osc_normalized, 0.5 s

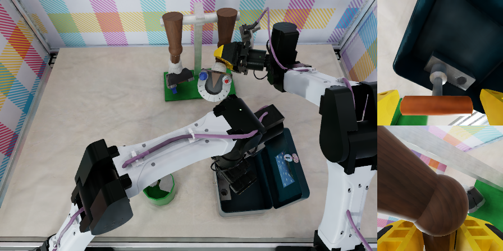R 531 -79 176, 30 94 -13, 38 -25 -89, 29. L 211 -80 99, 2 1 -100, -81 -59 -2, 94. Camera 1 -3 701, 49 2 -87, 0 -100 -2

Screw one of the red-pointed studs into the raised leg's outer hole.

[0.045, -0.011, -0.043, -0.111, -0.472, 0.003, 1.00, 0.053, 0.052, 0.320, -0.146, -0.072, -0.014, -1.00]
